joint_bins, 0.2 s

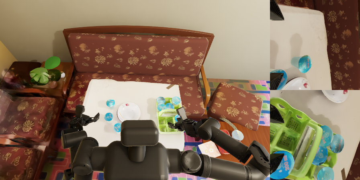R joints 79 -79 -60 -144 -89 39 -21, 337 -265 108, 49 27 -83, 48 -88 0, 69. L joints 21 12 28 -153 -6 73 -49, 375 328 150, 78 -23 -58, -26 -96 3, 108. Camera -140 2 1232, 55 2 -84, 4 -100 0

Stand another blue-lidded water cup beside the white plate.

128 132 127 131 130 128 131 165 128 128 128 128 128 128 128 255
